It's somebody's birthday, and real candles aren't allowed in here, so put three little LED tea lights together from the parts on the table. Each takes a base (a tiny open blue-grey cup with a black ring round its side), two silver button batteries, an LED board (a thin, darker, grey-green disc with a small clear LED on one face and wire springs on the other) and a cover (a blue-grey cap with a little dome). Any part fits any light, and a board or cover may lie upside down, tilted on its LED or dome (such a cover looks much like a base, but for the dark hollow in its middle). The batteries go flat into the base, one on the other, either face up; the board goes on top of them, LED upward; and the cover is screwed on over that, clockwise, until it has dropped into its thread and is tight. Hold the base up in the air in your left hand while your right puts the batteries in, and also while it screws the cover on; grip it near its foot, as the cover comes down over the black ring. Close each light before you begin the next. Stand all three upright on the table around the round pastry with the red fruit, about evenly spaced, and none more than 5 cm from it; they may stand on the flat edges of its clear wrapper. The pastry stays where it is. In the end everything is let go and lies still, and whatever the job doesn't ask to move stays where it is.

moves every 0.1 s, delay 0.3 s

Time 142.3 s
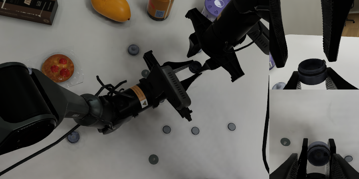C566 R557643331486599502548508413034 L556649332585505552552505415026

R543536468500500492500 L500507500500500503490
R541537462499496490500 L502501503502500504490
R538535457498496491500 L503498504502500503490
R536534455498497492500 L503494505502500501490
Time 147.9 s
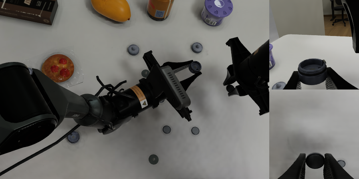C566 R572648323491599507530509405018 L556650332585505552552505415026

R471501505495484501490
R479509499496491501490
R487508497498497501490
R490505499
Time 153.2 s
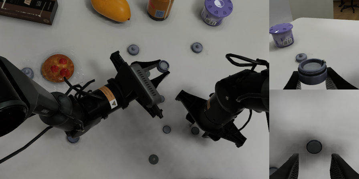C566 R560669301499600500576501435032 L537651332580516558558506419026

hold
hold
hold
hold
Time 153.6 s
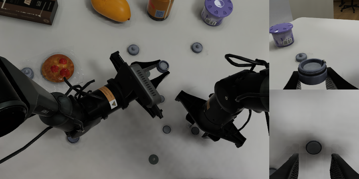C566 R560669301499600500576501435032 L537651332580516558558505419026

hold
hold
R499505501
R499511501
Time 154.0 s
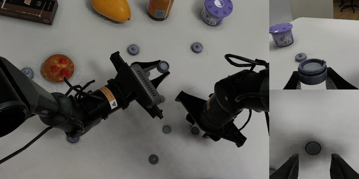C566 R561669301500600500577500437032 L538651332580516558558505419026

R498515502
R499516501
R499512500
R500509498
R500505497
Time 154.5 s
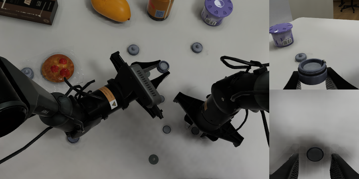C566 R560673302499600500578501437032 L538651332580516558558505419026

R501502497
R501501497
R501501496
R501501497
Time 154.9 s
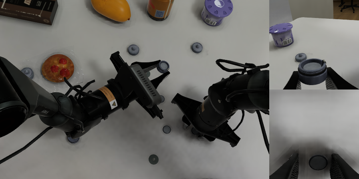C566 R560675302499600501578501437032 L538651332580516558558505419026

R501501497
R501501497
R501501497
R500500498
hold
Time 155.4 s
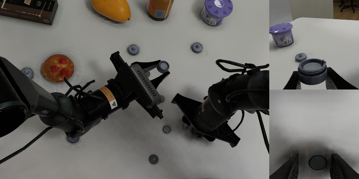C566 R560675302499600501578501437032 L538650332580516558558505419026

R500500499500500500476
R500500499500500500476
R500498499500499500488
R500497500500500500492
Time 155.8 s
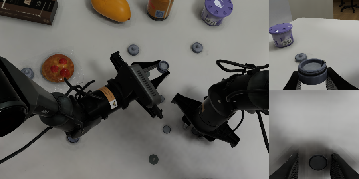C566 R560675302499600500577501437021 L538650332580516558558505419026

R500491500500500500492
R500484501501500500492
R509473502503500502490
R518465500504501503490
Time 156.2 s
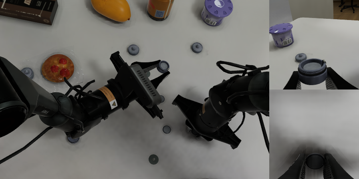C566 R560675301499600501578501437018 L538650332580516558558505419026

R516450510505511507490 L508515504500505504490
R510438520505523511490 L516530508499510508490
R494433533503522513490 L535521507505511503490
R481431542502516513490 L548508503511510497490
